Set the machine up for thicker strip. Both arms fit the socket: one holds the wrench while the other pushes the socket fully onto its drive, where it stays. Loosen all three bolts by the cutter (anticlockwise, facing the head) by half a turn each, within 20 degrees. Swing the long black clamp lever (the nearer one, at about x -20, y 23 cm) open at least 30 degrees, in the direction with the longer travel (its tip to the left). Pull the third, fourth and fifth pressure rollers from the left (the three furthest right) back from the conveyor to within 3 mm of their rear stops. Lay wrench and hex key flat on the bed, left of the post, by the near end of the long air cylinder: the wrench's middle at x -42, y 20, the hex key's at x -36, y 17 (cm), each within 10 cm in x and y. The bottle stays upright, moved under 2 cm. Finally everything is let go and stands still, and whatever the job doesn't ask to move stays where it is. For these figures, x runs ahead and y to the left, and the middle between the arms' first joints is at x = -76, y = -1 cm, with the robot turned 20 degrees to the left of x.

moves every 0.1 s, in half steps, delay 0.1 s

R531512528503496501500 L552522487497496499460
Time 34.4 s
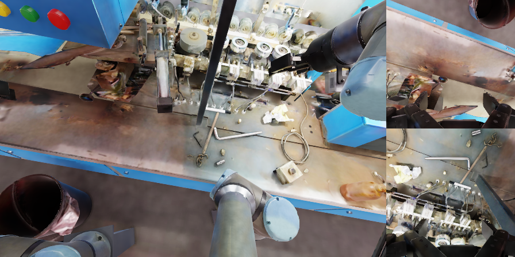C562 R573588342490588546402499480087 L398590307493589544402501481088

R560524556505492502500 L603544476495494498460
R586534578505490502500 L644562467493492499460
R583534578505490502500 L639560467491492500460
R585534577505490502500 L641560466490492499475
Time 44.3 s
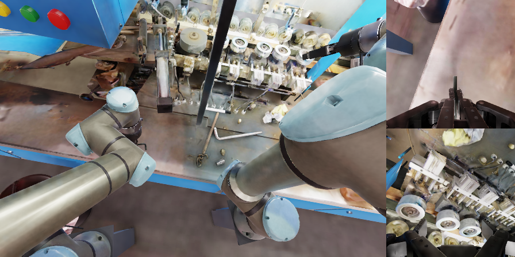C562 R626609391476581553409500459087 L456679318492600498480500598006

L485546577
L492542543
L494536519
L500524500
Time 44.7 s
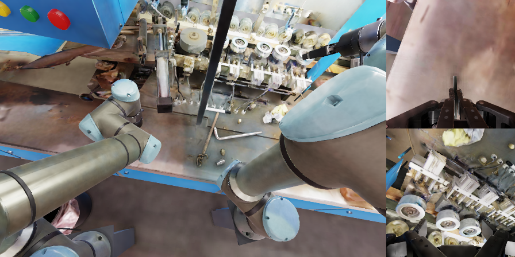C562 R626609391476581553409500459087 L454687329492600498480500598006

L497518499
L499512498
L499512498
L499506498
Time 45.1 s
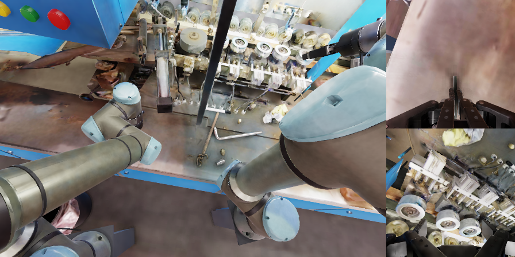C562 R626609391476581553409500459087 L454690330492600498480500598006

hold
hold
hold
L499502498500500500528
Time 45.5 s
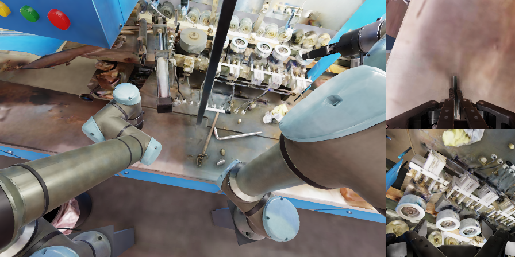C562 R626609391476581553409500459087 L454691330492600498480500598006

L499500498500500500528
L500500500500500500528
L500500500500500500517
L500500500500500500505
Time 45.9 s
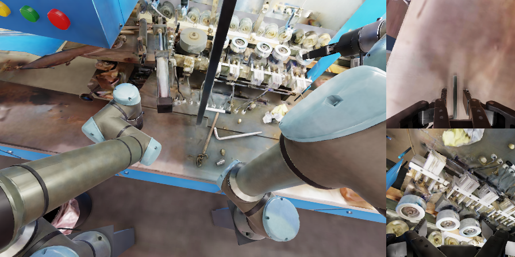C562 R626609391476581553409500459087 L454691329492600498480500598031

hold
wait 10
R521512525500524500500
R539524551500550500500
R552534570500568500500
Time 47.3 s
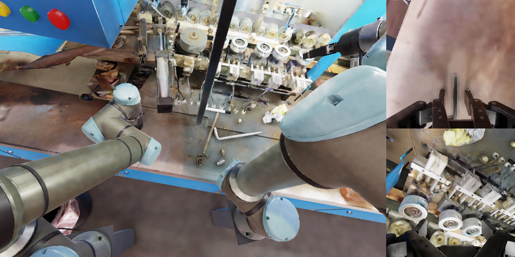C562 R628610393480581555406500466087 L454691329492600498480500598034

R551534568500568500500
R551536568501568502500
R551536568501568502500
R550536566500564500500
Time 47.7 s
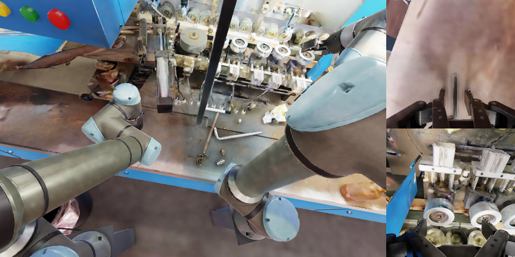C562 R638616406505581558400500509087 L454691329492600498480500598034

R546536564500558500500
R529538546500536500500
R516538530500516500500
R506536515
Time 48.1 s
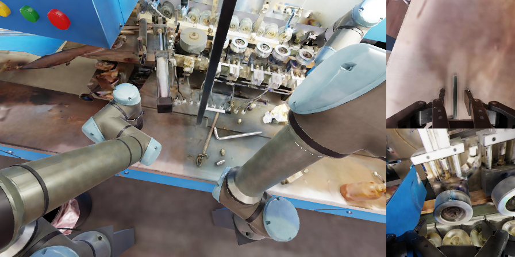C562 R645623415523581554408500540087 L454691329492600498480500598034

R505538513
R501532511
R501528511
R499516507
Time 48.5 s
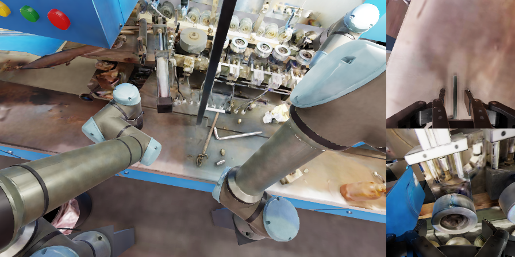C562 R646628418524581554408500540087 L454691329492600498480500598034

R499508503
hold
hold
R498502501500500500472
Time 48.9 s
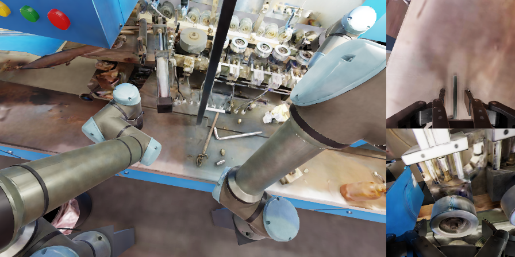C562 R646630418524581554408500540087 L454691329492600498480500598034

R498502501500500500472
R498500501500500500472
R498502501501500502485
R498502501501500502485
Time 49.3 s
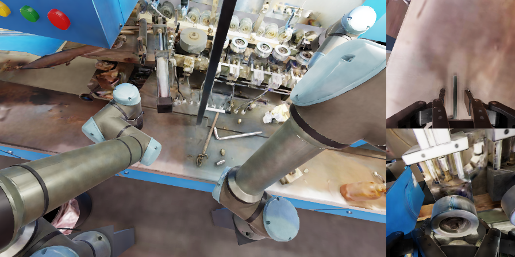C562 R647630418524581554408500540075 L454691329492600498480500598034

R498502501501500502485
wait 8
R497502495
R496502489
R496502484
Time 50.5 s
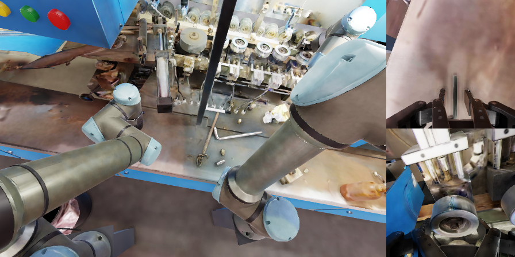C562 R647630418524581554408500540075 L454691329492600498480500598034

R497502481
R497502481
R496502480
R498502483
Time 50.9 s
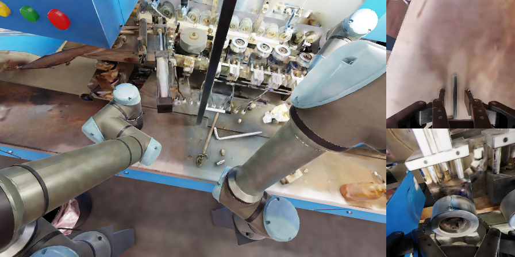C562 R646630415523581554408500540075 L454691329492600498480500598034

R498502488
R498502492
R500502491
R499502494
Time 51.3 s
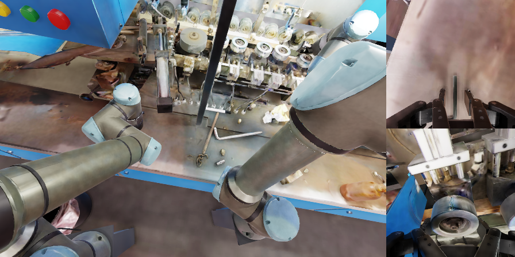C562 R646630414523581554408500540075 L454691329492600498480500598034

R499502494
hold
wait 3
R501502497497500499514
R501502497497500499512
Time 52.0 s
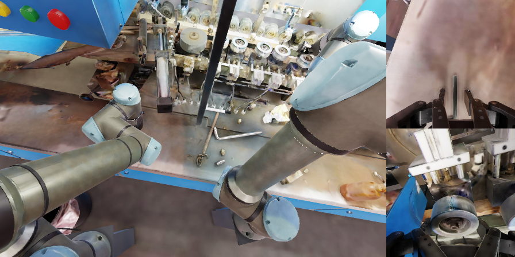C562 R646630413523581554408500540075 L454691329492600498480500598034

R501502497497500499512
R502498499500500500507
hold
hold
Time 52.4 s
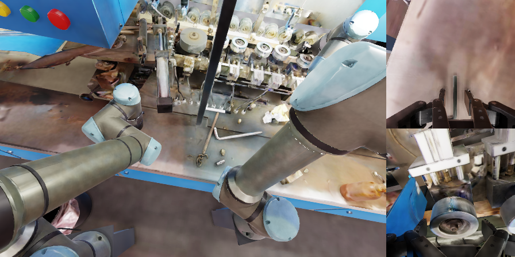C562 R646630413523581554408500540087 L454691329492600498480500598034

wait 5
R497484495
R495468491
R491454487
R491454487502498499500
R465466499502474499500
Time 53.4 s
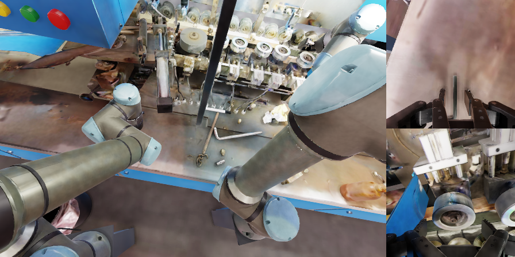C562 R645624411523581554408500540087 L454691329492600498480500598034

R441480514500450500500
R423496522498434501500
R424498523500434500500
R424500523500434500500
